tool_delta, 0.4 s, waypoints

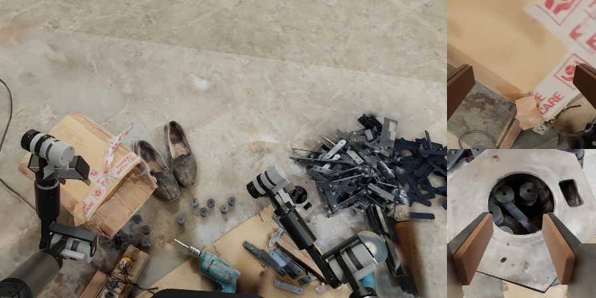R 268 1316 478, 55 80 24, 41 0 -91, 37. L -466 1110 443, 2 100 2, 100 -2 -5, 74. Camera 1445, 1 89 45, 100 -1 0

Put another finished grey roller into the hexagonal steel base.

R409465448525496462501
